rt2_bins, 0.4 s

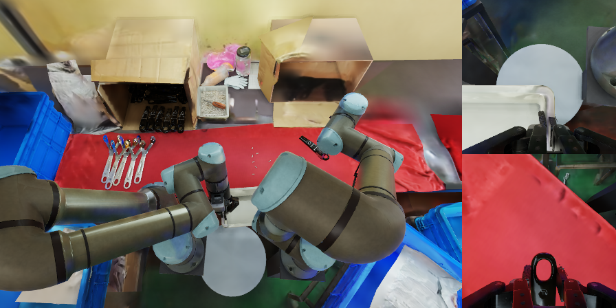R 383 -320 111, 0 -3 -100, -70 72 -2, 33. L 123 74 73, -36 -12 -93, -11 99 -8, 5. Camera -121 35 1002, 48 2 -88, 4 -100 0

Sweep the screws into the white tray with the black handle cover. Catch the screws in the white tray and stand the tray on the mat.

0 128 128 128 128 128 128 254 125 130 127 128 128 125 255
